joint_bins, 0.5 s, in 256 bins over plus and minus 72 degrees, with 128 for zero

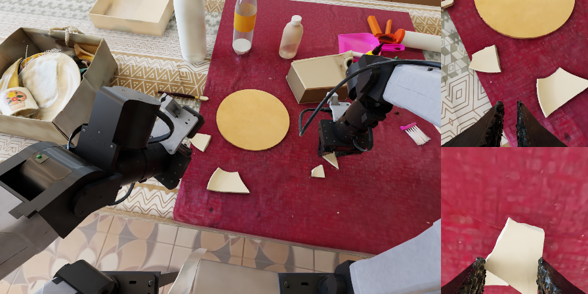R joints -8 102 69 -58 0 -6, 304 -269 41, -3 0 -100, -4 -100 0, 40. L joints -29 61 44 -33 6 6, 253 70 139, 50 -40 -77, -61 -79 1, 13. Camera 54 3 551, 46 -1 -89, 1 -100 1

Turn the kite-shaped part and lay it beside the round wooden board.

141 128 127 130 127 205 91 112 163 113 193 139 134 32
